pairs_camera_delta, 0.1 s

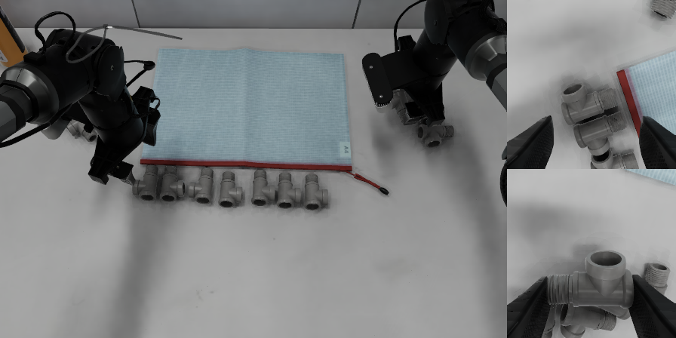R 241 -106 783, -1 36 93, -21 -91 35, 53. L -171 -16 713, 4 45 89, 37 -84 40, 61. Camera 703, 0 -46 -89

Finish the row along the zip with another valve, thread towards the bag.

R: position x=-15 y=+7 z=-26 rotation rx=-0.8 ry=+8.3 rz=+23.7 grip=-41 | L: position x=-8 y=-11 z=+8 rotation rx=+1.1 ry=+12.5 rz=+29.3 grip=-1
